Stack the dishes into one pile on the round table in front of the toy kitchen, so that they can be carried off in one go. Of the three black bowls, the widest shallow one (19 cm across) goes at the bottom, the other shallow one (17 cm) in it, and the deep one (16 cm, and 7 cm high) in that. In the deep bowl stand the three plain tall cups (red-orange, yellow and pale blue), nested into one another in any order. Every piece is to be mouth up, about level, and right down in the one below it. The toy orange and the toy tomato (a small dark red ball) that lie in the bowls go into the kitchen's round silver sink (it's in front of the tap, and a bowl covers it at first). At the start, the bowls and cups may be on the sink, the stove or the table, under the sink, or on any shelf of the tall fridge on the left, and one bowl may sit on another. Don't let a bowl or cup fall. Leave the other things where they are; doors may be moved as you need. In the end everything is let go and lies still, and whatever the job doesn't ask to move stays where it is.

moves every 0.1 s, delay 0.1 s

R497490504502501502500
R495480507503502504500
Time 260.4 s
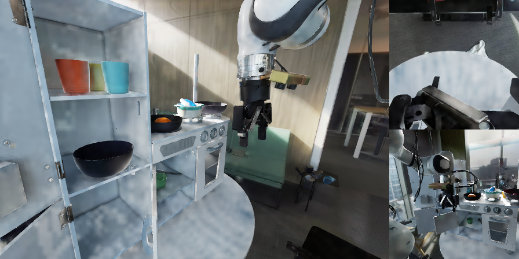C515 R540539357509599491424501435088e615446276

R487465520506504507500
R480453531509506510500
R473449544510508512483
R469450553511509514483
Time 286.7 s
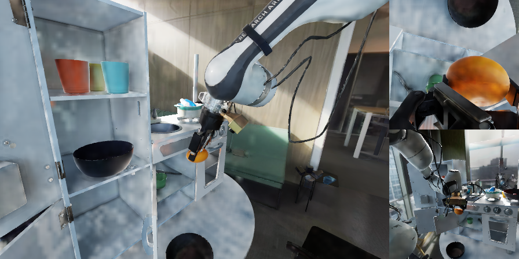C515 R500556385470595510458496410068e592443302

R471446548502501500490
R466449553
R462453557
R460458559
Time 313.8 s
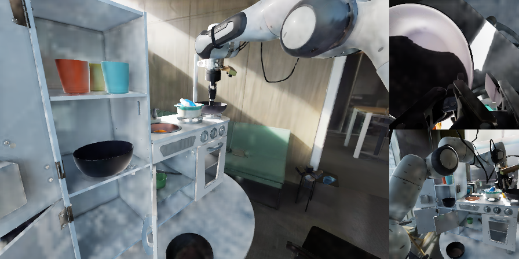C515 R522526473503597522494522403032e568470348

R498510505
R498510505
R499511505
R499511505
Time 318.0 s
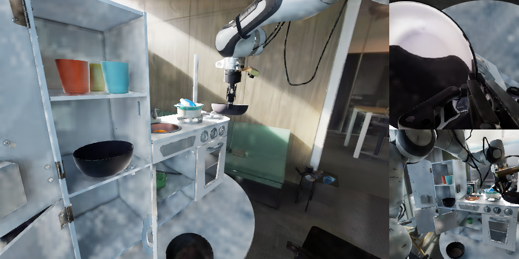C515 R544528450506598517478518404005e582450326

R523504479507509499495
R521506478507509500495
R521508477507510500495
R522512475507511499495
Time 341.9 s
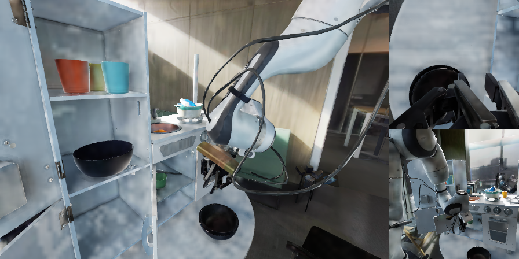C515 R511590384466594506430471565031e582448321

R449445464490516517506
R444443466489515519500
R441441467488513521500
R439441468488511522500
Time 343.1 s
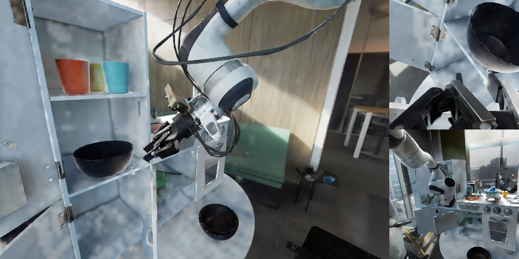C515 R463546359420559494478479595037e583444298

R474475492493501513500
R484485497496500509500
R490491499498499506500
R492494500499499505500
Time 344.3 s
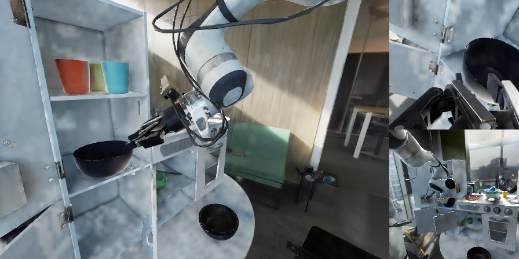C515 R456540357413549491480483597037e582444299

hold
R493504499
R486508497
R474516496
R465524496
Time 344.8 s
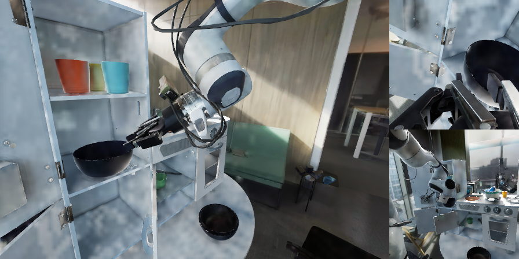C515 R454541356413548490479483596037e581444302

R470522498
R468523499
R470521502
R473517502
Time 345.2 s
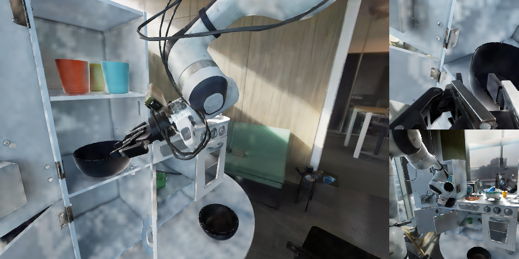C515 R445547354413548489479483596037e576447311

R475516501
R478513501
R481511501
R485509502
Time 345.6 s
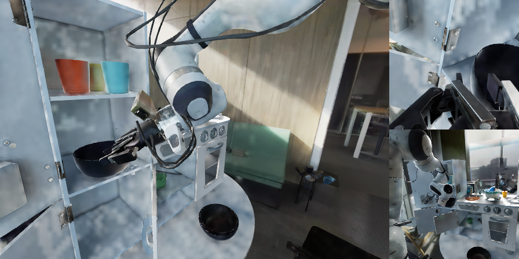C515 R439551354413548489479484596037e572450318

R487507502
R489506502
R490506502
R490506501
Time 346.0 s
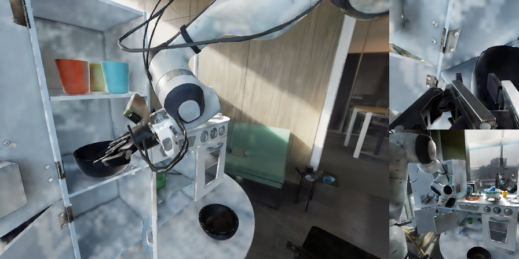C515 R436552354413548489479484596037e570452321

R490507501
R493505502
R495504502
R498502503
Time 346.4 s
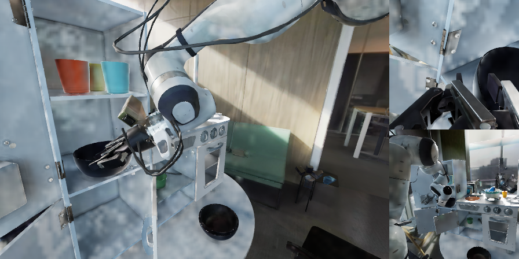C515 R433554353413548489479484596037e568453323

R499501503
R500501503
R500501502502502498463
R500500501501501499463
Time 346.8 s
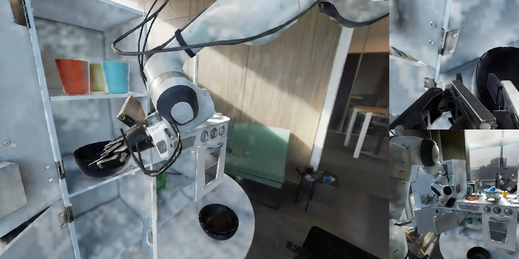C515 R433554354413549490480483597033e568454324

R500500500501501499467
R501500500500500500477
R501501499500500500487
R501501499500500500492
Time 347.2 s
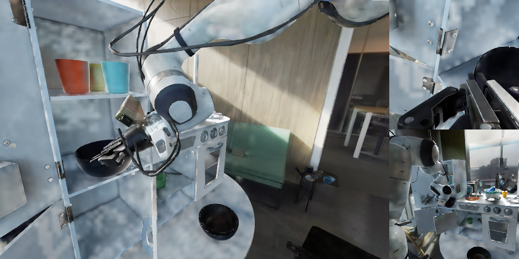C515 R433554354413549491480483597008e567454324

R501501499500500500492
R501501499500500500492
R501493499
R502485499
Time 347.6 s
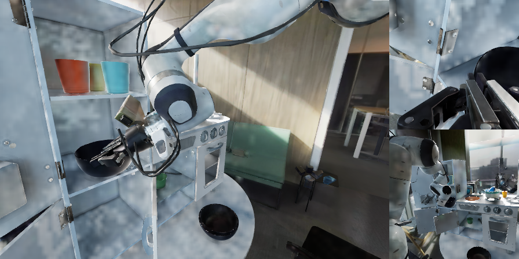C515 R433554354413549491480483597008e568454323

R512482490
R523479482
R535481473
R544483466
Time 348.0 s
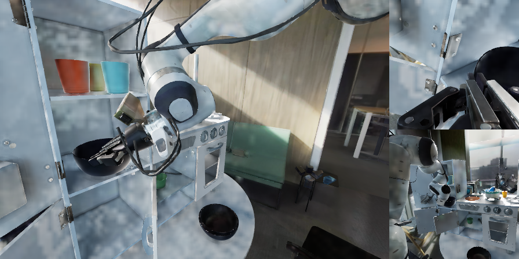C515 R435552351413549491480482596008e570452319

R541485470
R544483471
R546480472
R547479471
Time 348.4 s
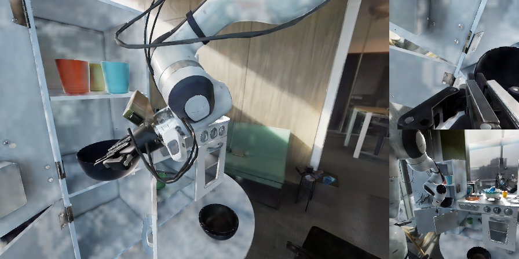C515 R444550342414550491480482596008e576447308

R551474477
R554470483
R556466489
R549470492
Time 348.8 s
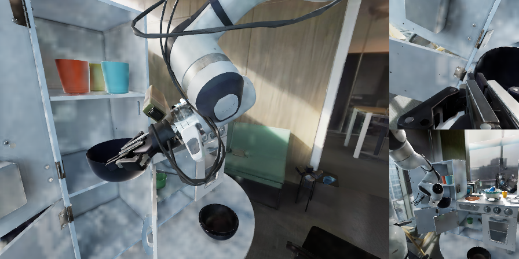C515 R455545338414550492480482596008e584444292

R550477495499501501492
R552484498
R556490501497501500492
R548492501497501500492
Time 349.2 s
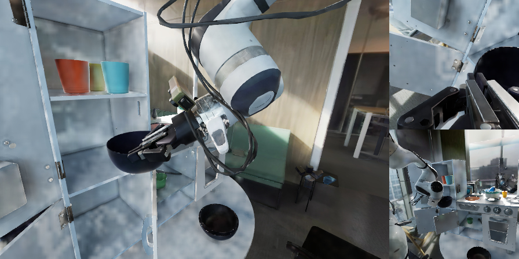C515 R468541340413550494482480596008e592444279

R546497503497501500492
R544502505497501500492
R546507508497501501492
R539506506497501501492
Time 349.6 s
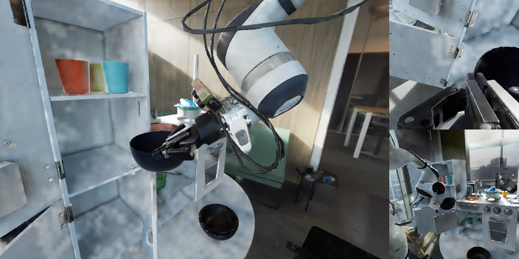C515 R480543344413550497486481597008e597445274

R537509509
R536513512499500501492
R538517516499500501492
R532514513
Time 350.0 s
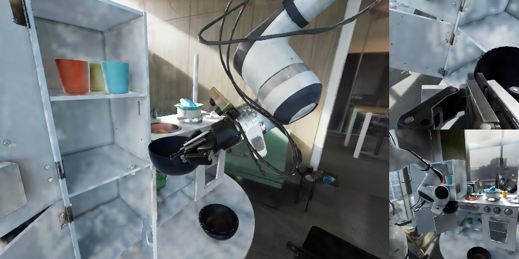C515 R490548349414550499489482598008e598445274

R530518514499500502492
R528521515
R529526518499500502492
R524523515
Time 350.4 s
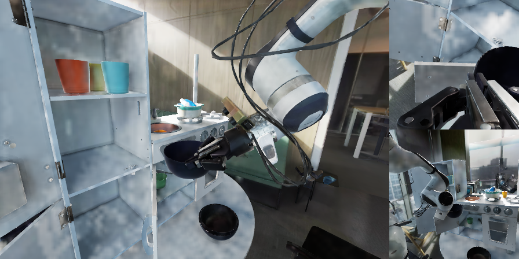C515 R498555355414550502491481598008e597444278

R523525516498500502492
R522527517498500502492
R523529520498500502492
R518524517498500502492
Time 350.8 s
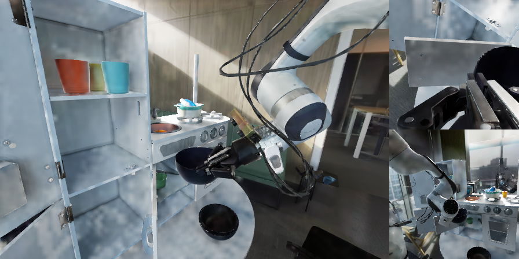C515 R506563361414551504494481598008e593443287

R517526518498500503492
R516527520498500503492
R517530523499501503492
R513526521499500503492
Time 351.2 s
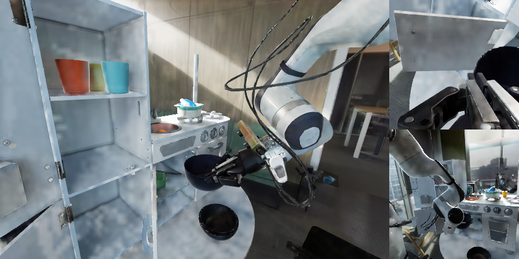C515 R512572366414551506496482598008e590443298

R513528521498500503492
R512530522498501503492
R514533524499501503492
R511528520499501504492
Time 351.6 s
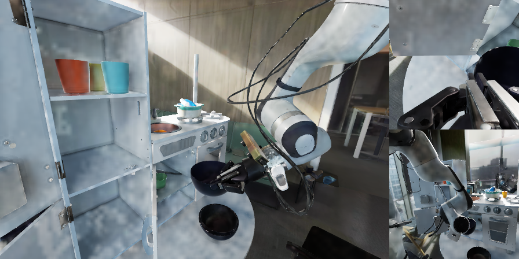C515 R517582372415552508498482598008e588445312

R511530521499501504492
R511532522499501504492
R512535523499502504492
R510530520499501504492
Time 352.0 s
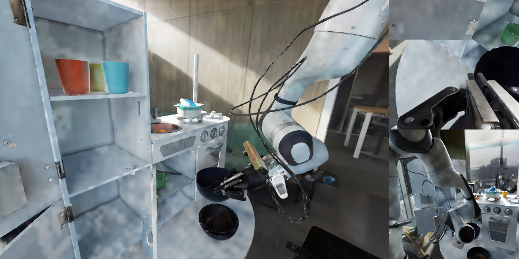C515 R521592378415552510500482598008e587450326

R509532520499502504492
R509534520499502504492
R510537521500502504492
R508532519500502504492
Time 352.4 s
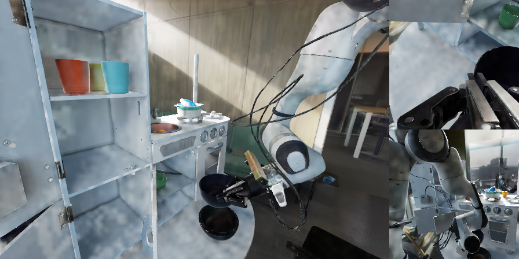C515 R525603383415552511502483598008e587456339

R507533517500502504492
R505531515500502503492
R504528514500502503492
R503524512500501504492
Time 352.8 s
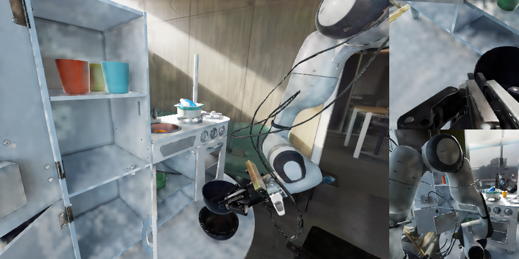C515 R528613387416552513504483598008e587464349

R502519511500501504492
R501510508500501504492
R501507506500501504492
R500505505500501504492
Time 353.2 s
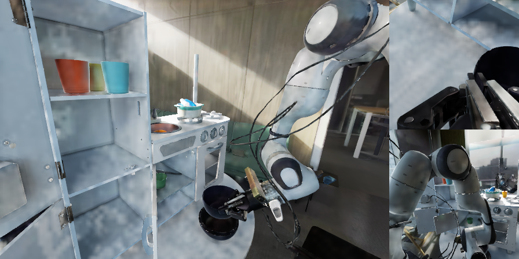C515 R528620389415552513505483598008e586470355

R501504505501501503492
R501504504501501503492
R501504504500501503492
R501504503500500503492
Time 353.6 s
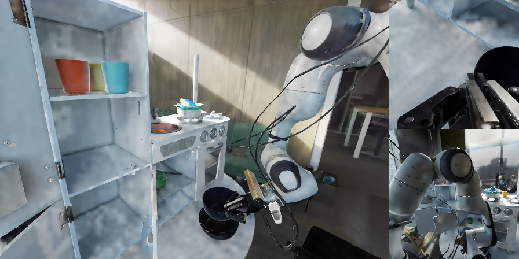C515 R528622389416552513505483598008e586472357

R501503503500500504492
R501500503500500504492
R500498502500500504492
R500496501500500503492
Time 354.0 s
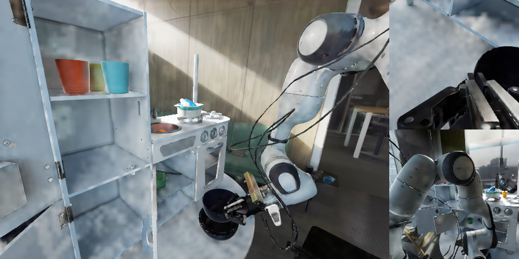C515 R529625390415552513505483598008e586474358

R500494501501500503492
R500493501501500503492
R500493501500500503492
R501494500
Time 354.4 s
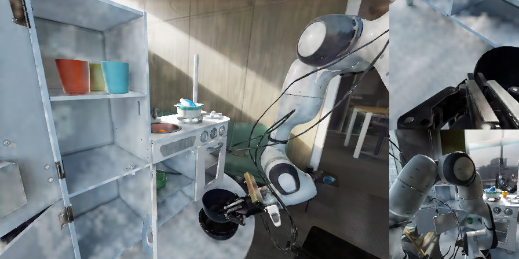C515 R528624390415551514505483598008e586475359

R502495500
R501496498
R501497497
R500498496
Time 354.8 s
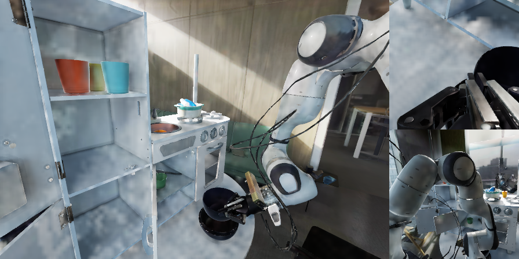C515 R529624391414549514506482598008e586475359

R500498497
R500498497
R500498498
R500498499
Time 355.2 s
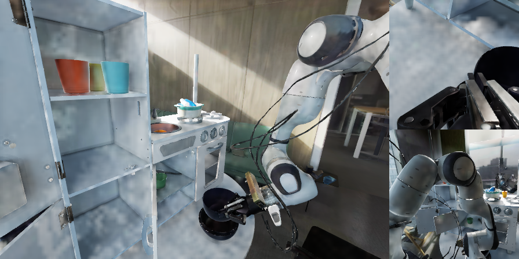C515 R529624390414549513505483598008e586475359

R500498500
R500498501
R500498501
R500498501
hold
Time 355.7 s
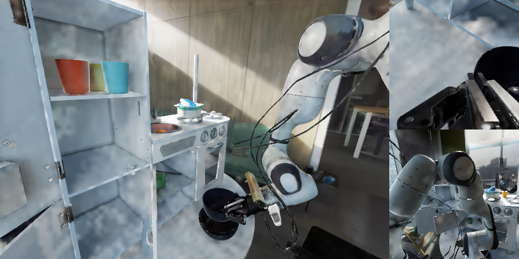C515 R529623390414549513506483598008e586474358

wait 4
R500504499
R499506498
R498509498
R497512498
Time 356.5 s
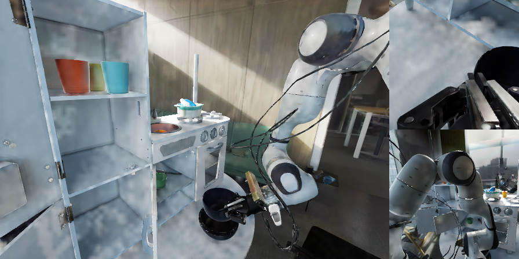C515 R529623390414549513506484598008e586474358

R496514498
R495516497
R495518498
R495519500
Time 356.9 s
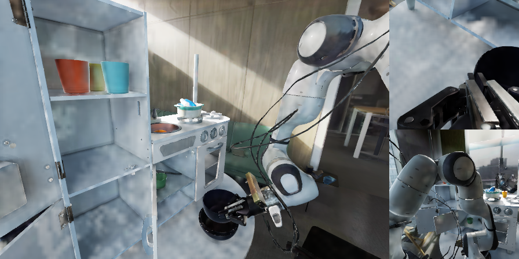C515 R529624389414550513506485599008e586475359

R494520502
R494521504
R494522505
R494522505503500500492
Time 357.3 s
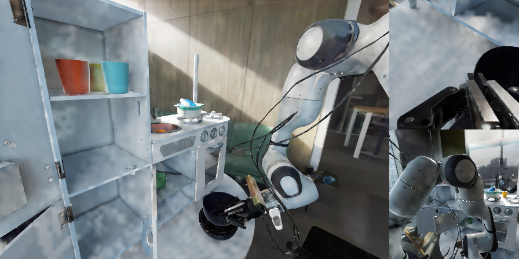C515 R529627388414550512506486599008e586477360

R495521505503500500492
R495521505503500500492
R495521505503501500492
R496521505503501500492
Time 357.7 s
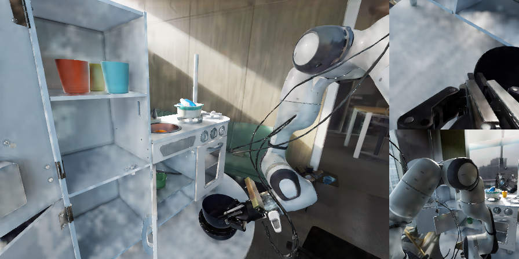C515 R528630388414550512505486599008e586479362

R496522505504501500492
R496523506504500500492
R496523506504500500492
R497522506503501500492
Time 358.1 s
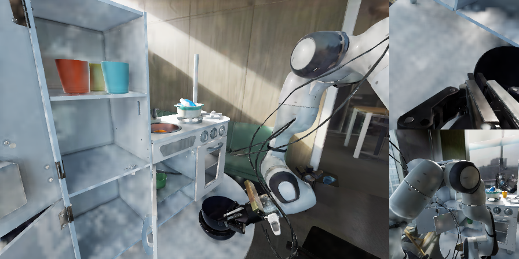C515 R528632388414549512505486599008e586482363

R497522505503501500492
R497522505503501500492
R497522505503501499492
R498523506504501499492
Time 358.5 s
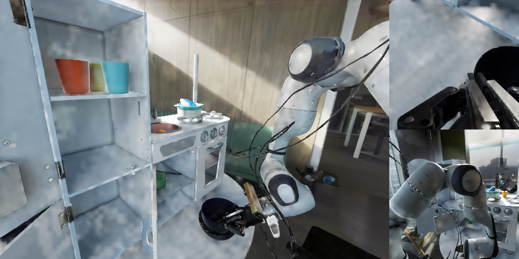C515 R528635388414549511505486599008e586484365

R498523505504501499492
R498523504503500499492
R497520504503500500492
R497517503503500500492
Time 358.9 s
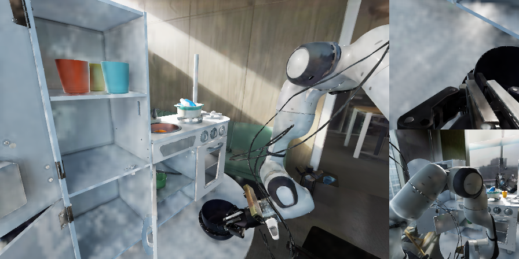C515 R528637388414549512506486599008e585486366

R497515503503500500492
R497514502503500499492
R497513502503500499492
R497512502
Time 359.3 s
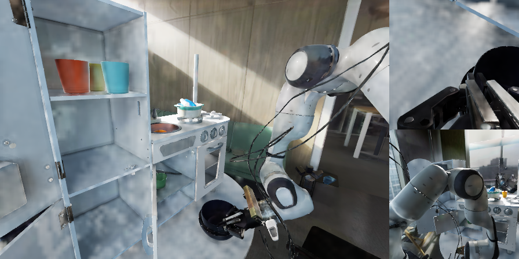C515 R528639389414549513506485599008e585488367

R498510500
R498506500
R500500500
R500500500
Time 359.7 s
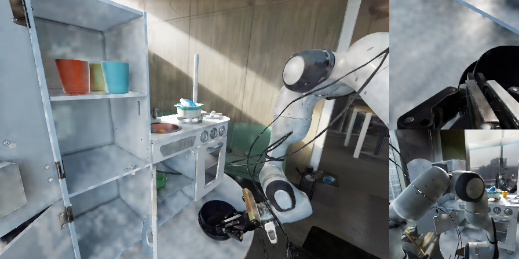C515 R527641389414549514506483598008e585490368

hold
hold
R501499500500500500516
R501498500500500500516
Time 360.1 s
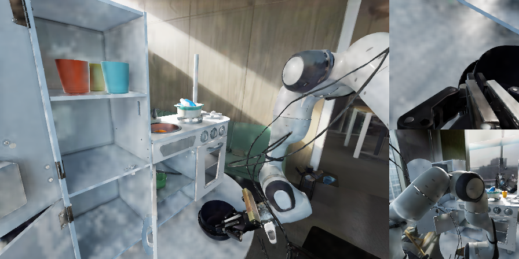C515 R527641389414549514506483598008e584490368

R501498500500500500515
R501498500500500500506
hold
hold
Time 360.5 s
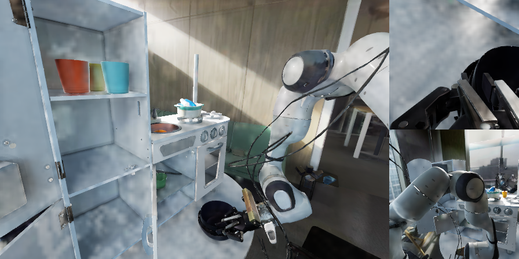C515 R527641389414549514506483598024e584490368

hold
hold
hold
hold
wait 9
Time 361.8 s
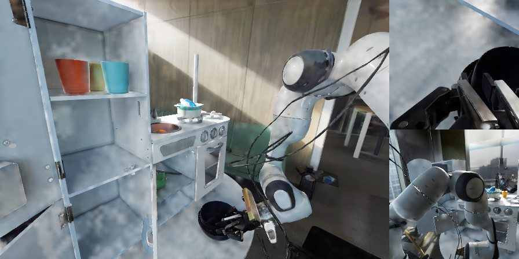C515 R527641390414549514506483598024e584490368

R500499498
hold
hold
hold
hold
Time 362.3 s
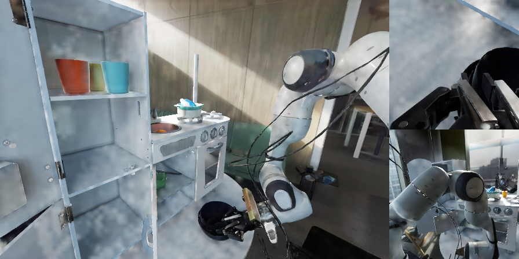C515 R527641389414549514506483598024e584490367

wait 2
R505491499
R510482499
R510464496
R507449494500499501500
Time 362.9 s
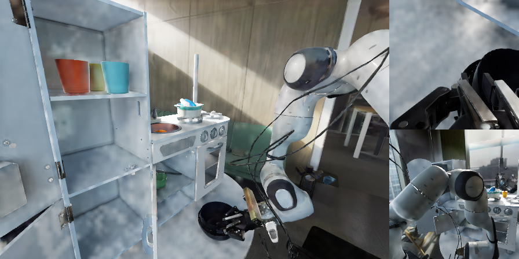C515 R529638389414549514506482598024e585486365

R496439491500490502500
R486435489501482503500
R478435489502477503500
R473437489503475502500
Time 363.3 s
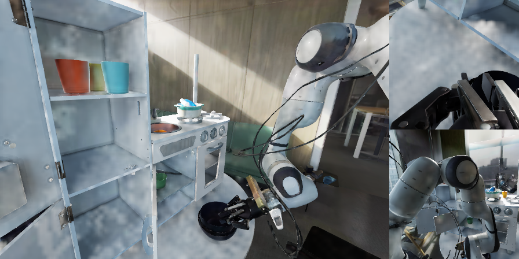C515 R528621387412547502492479598024e587475358

R471440487503474501505
R469442486503473500505
R469443486504473498509
R469443488505473497506
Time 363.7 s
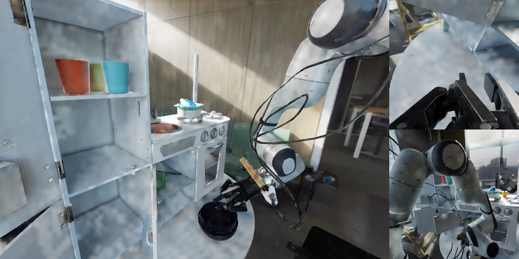C515 R521605383414547480465474590031e586464348

R469443490506474496511
R468443492507474495506
R468443492508475494511
R468443492509475493506
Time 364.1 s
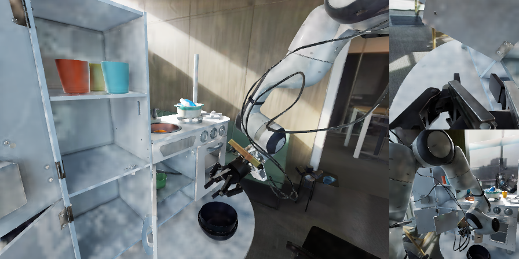C515 R513589379425553462441469574042e584456337

R468443492510476492513
R468443492511477492507
R468444492512478492512
R468444492513478491506
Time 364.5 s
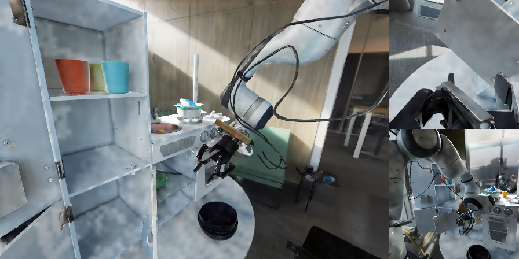C515 R505573377440564452422466553056e583450327

R468444492514479491512
R468444493515480491507
R468444493517481491511
R468444493518482491506
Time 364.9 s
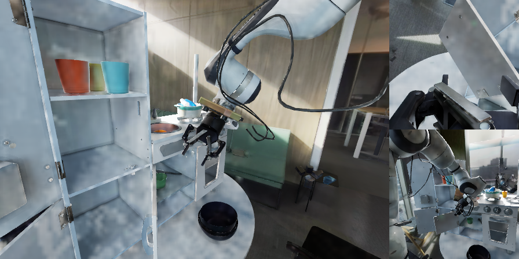C515 R497557375457578454410467528070e583447317

R468445492518483491510
R468445492519484491506
R468445492520485492510
R468445493521486493506
